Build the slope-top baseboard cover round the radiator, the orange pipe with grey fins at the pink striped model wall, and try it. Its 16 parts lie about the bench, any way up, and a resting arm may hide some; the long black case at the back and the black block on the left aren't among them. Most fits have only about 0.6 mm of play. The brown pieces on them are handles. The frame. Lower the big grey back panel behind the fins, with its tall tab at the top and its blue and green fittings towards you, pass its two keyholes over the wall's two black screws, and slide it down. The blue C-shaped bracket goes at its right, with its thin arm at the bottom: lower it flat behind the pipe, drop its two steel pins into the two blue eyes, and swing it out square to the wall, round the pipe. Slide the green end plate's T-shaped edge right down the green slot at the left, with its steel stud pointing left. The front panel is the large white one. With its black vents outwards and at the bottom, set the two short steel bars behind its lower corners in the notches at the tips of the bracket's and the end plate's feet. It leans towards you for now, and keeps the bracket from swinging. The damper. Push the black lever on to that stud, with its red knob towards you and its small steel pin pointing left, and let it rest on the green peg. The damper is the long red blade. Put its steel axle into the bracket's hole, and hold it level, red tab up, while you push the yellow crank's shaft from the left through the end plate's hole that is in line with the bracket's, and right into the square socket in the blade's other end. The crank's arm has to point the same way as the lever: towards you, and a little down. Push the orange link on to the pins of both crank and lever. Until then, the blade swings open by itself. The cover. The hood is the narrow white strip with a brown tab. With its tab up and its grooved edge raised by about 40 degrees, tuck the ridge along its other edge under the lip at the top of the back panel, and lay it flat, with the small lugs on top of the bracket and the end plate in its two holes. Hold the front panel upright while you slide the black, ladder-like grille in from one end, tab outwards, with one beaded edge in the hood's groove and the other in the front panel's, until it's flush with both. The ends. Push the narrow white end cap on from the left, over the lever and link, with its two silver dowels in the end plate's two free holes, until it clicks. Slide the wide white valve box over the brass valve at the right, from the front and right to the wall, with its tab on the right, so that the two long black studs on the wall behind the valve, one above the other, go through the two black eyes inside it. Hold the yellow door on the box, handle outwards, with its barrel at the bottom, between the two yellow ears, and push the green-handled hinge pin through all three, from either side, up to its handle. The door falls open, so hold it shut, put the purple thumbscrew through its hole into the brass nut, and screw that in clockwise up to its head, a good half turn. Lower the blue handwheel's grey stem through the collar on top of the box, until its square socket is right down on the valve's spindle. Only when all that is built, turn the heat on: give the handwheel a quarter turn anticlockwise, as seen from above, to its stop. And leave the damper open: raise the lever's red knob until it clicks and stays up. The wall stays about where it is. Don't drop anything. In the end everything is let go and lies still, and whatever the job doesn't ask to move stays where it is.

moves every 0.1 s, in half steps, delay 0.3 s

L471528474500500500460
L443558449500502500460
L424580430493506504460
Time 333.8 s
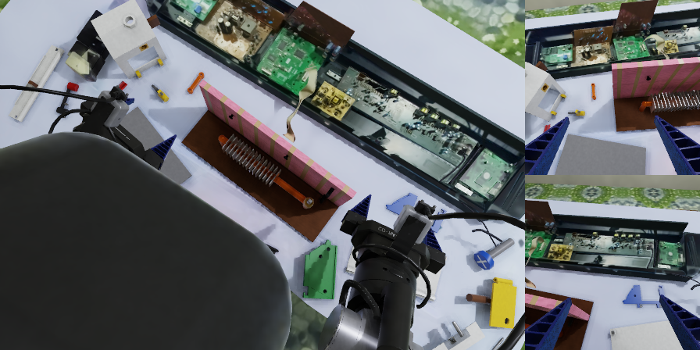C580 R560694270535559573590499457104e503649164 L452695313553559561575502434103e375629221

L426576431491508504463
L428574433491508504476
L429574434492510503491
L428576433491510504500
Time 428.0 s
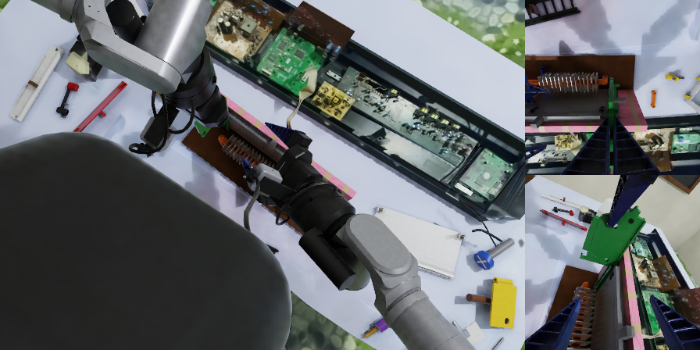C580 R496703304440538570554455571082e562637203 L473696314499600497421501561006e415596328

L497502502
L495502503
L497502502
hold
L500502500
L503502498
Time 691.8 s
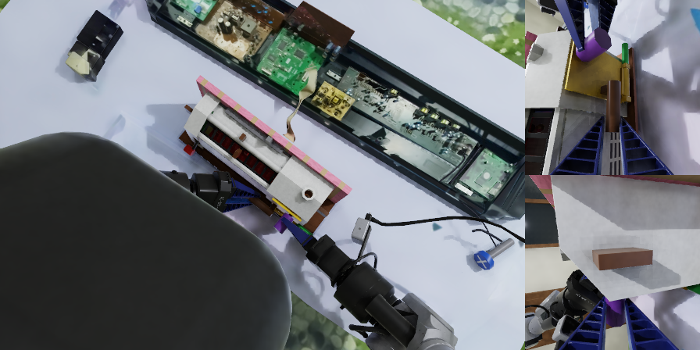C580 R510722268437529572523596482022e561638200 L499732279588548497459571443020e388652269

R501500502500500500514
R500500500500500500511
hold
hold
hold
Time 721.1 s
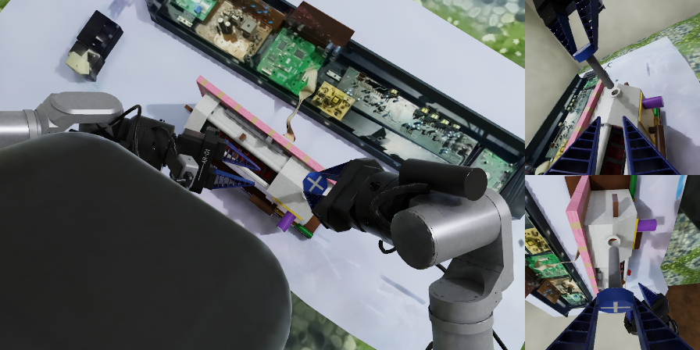C580 R522687280460589524438494422040e558641197 L498699285594517471466547419028e383643289

R506508506488498508490
R504508507489498509490e515484526
R504508507488500510490e517480527
R509510506488500508490
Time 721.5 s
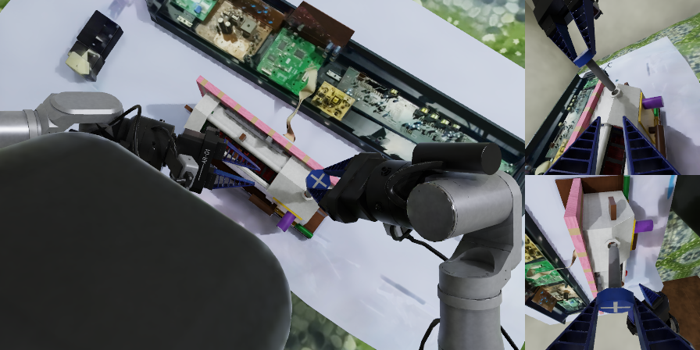C580 R523689281456588518439485422040e559640203 L498699285594517471466547419028e383643289

R505504504493498504490
hold
hold
hold
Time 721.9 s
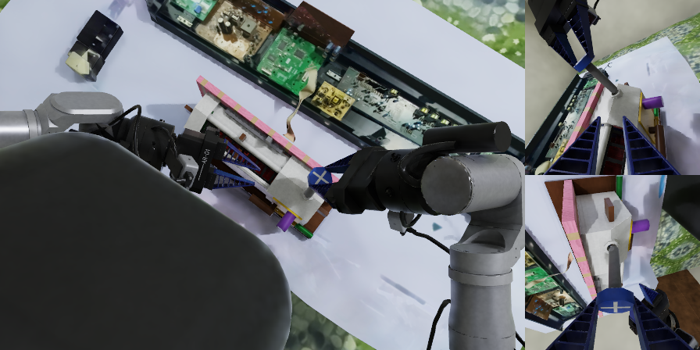C580 R524690283450586512440476423040e561638207 L498699285594517471466547419028e383643289

hold
hold
R497500499
R497498499
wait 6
R500504500
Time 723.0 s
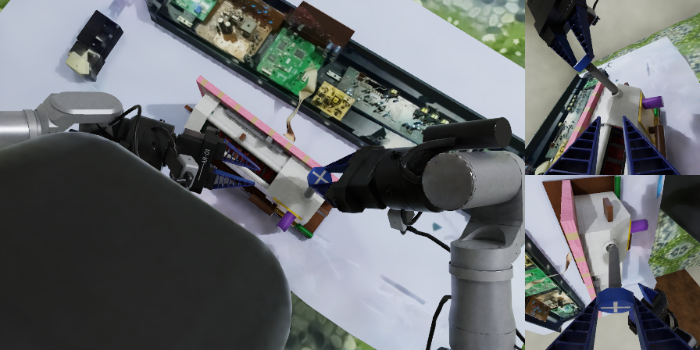C580 R524690282450586511441476423040e560638208 L498699285594517471466547419028e383643289

R500508500
R500512500
R501512502
R501510502502502499490
R504506502503502498490e509492492
R501504497509502492490e509494477
R495498492514500489490
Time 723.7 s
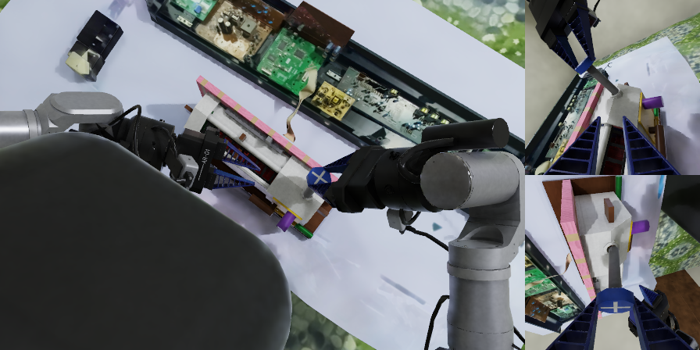C580 R524691283450586512441477423040e561638207 L498699285594517471466547419028e383643289

R492500491516498487490
R493504490514500489490
R495506492512500492490
R495504492512500492490
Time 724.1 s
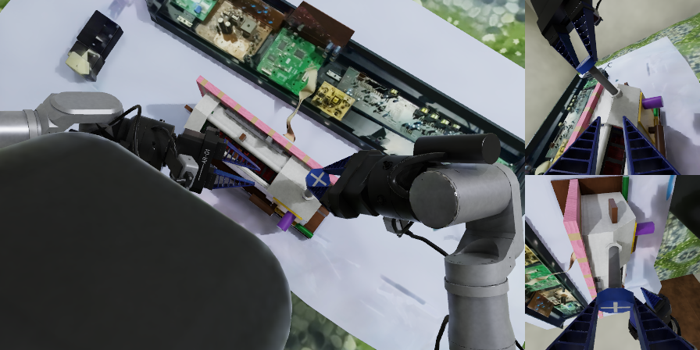C580 R523691282456588519440487421040e561638202 L498699285594517471466547419028e383643289

R495502492512502490490
R495502492510500493490
R497504495
R498506497
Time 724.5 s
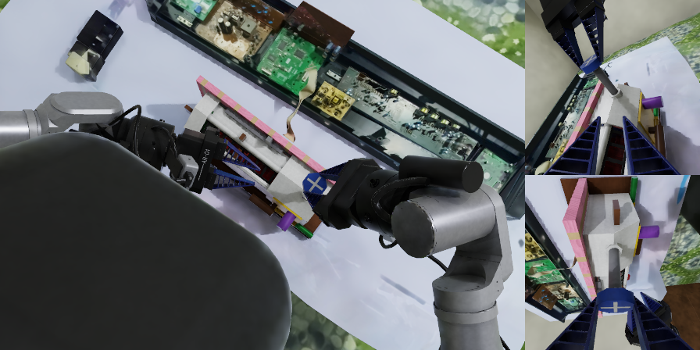C580 R522692280463589527439498421040e560639196 L498699285594517471466547419028e383643289

R499504498
hold
R499504498
R499504498
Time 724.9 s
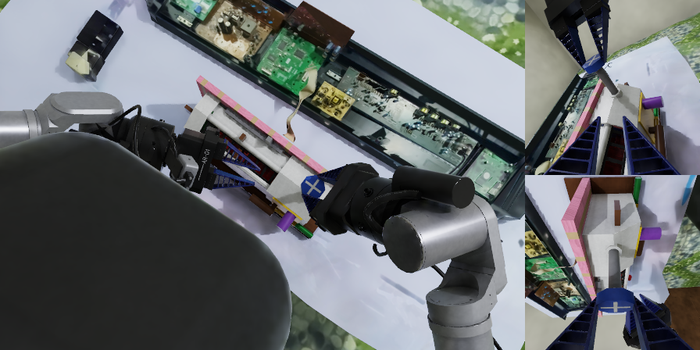C580 R521692279463588529439500421040e560639193 L498699285594517471466547419028e383643289

R500500500
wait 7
R500506500
R502512499
R502514499500502500490
R501516497
R499516498
R500516500
R502516499
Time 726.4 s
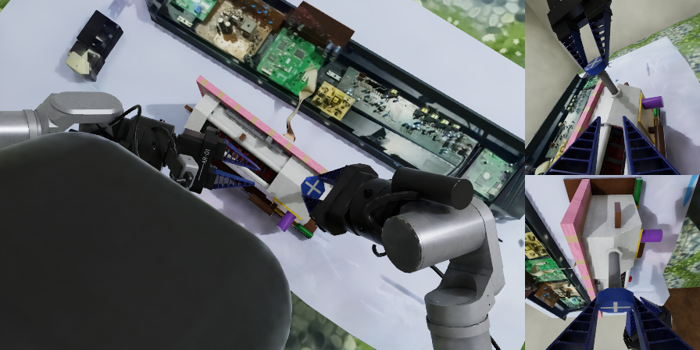C580 R521694279463588529439501421040e559640193 L498699285594517471466547419028e383643289

R502516499
R499516498
R499516498
R500516500
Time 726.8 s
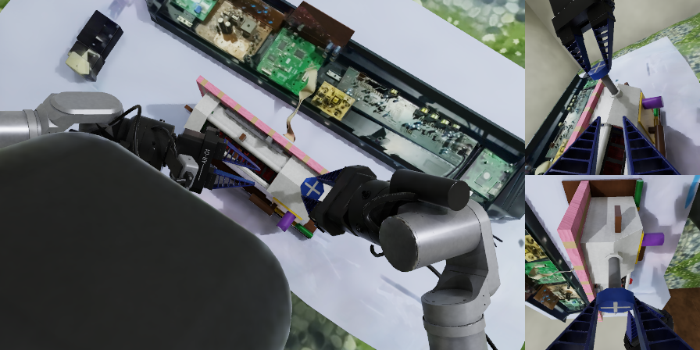C580 R522697279463588529439501421040e558640192 L498699285594517471466547419028e383643289

R502516499
R502516499
R500516500
R499516498
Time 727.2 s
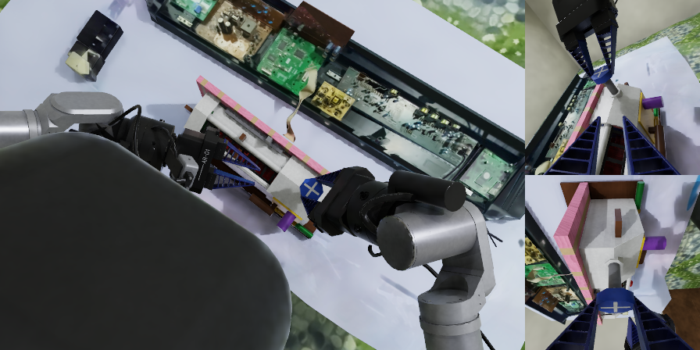C580 R521700279463588529439500421040e557641192 L498699285594517471466547419028e383643289

R499516498
R502516499
R502516499
R500516500
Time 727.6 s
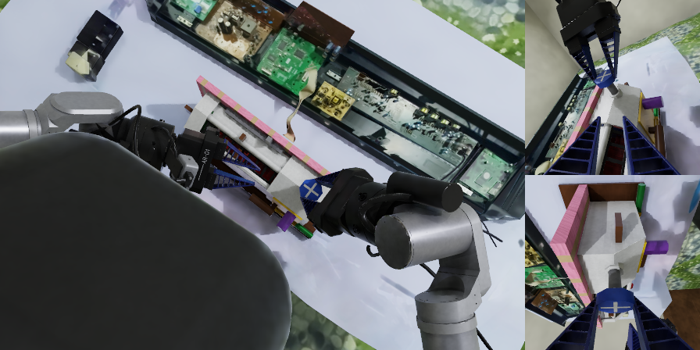C580 R521702279463588529439501421040e557642192 L498699285594517471466547419028e383643289

R499516498
R499516498
R502516499
R502516499
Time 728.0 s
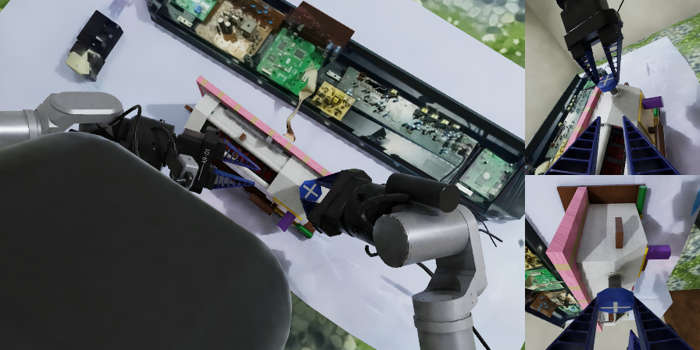C580 R521705279463588529439501421040e556642192 L498699285594517471466547419028e383643289

R499516498
R499510498
R501506497
R500500500
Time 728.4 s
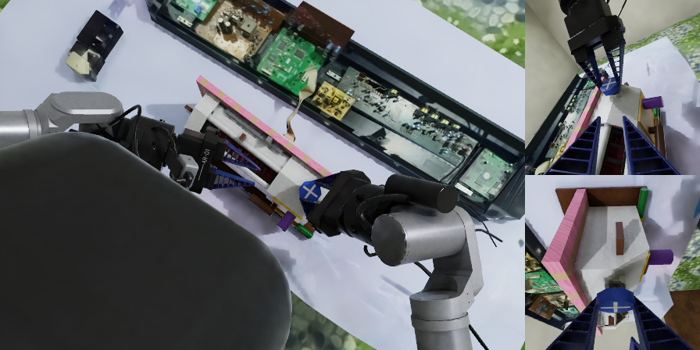C580 R521707280463588529439501421040e555643192 L498699285594517471466547419028e383643289

hold
hold
hold
R499500498500484500490
R499502498502468499490
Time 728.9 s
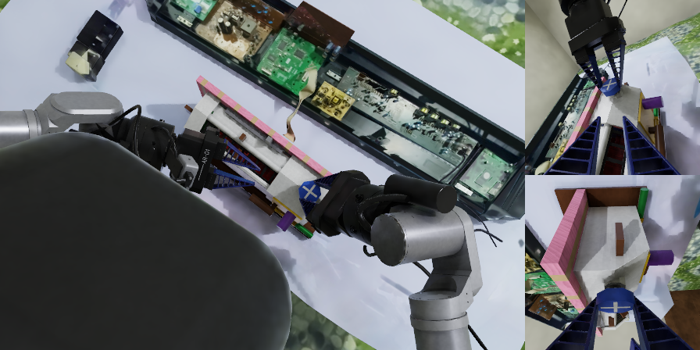C580 R521707280463588529439500421040e556642193 L498699285594517471466547419028e383643289

R499502498500464500490
R499502498499464498490
R499502498499464498490
R499502498498462501490
R501502497498462501490
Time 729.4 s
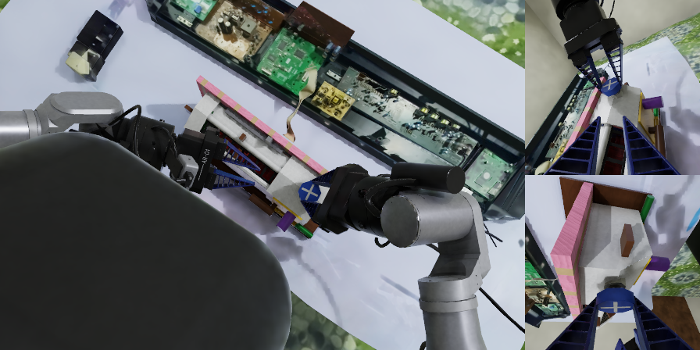C580 R521707279458589520461502408040e558641200 L498699285594517471466547419028e383643289

R501502497497464499490
R499502498499464498490
R501502497500464500490
R501502497498464501490
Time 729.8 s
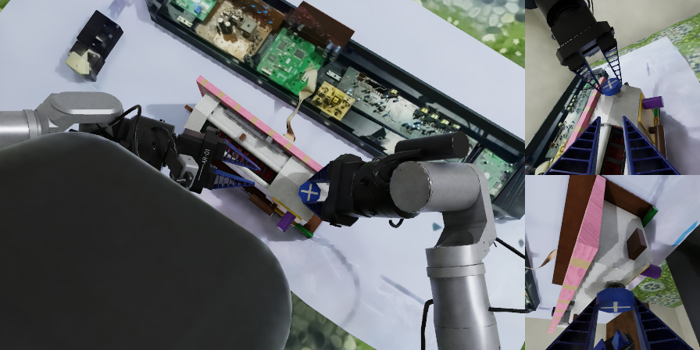C580 R521707279454589507488502401040e559638210 L498699285594517471466547419028e383643289

R501502497497464499490
R501502497497464499490
R501502497498464501490
R501502497498464501490
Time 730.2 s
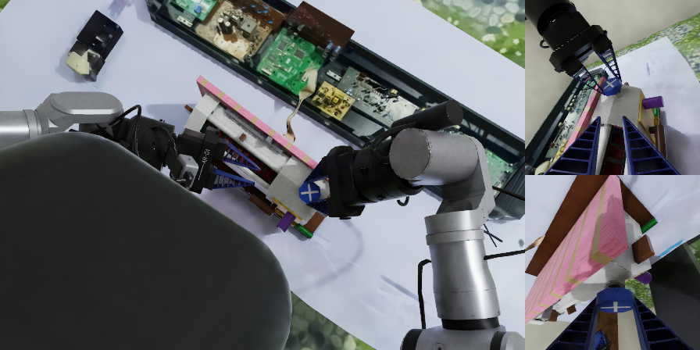C580 R521707279454589494516502401040e558636220 L498699285594517471466547419028e383643289

R501502497497464499490
R501502497499464498490
R501502497500464500490
R501502497498464501490e485474546
